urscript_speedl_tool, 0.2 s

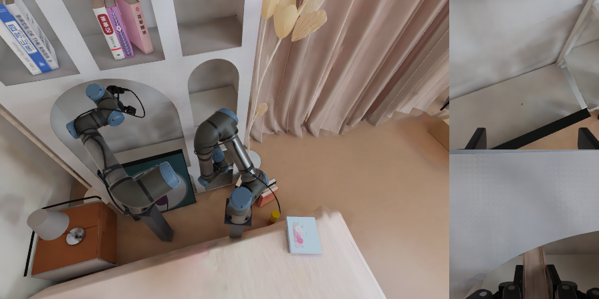R -124 1229 1008, -27 35 90, 96 0 28, 25. L -560 926 903, 3 89 46, 100 0 -7, 88. Camera 2142, 0 82 57, 100 0 0

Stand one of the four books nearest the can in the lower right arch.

speedl(in_tool([-0.002, 0.003, -0.002, -0.02, -0.01, 0.00]), a=5) # right
rq_move(255) # right
speedl(in_tool([0.000, 0.000, 0.000, 0.00, 0.00, 0.00]), a=5) # left
rq_move(0) # left
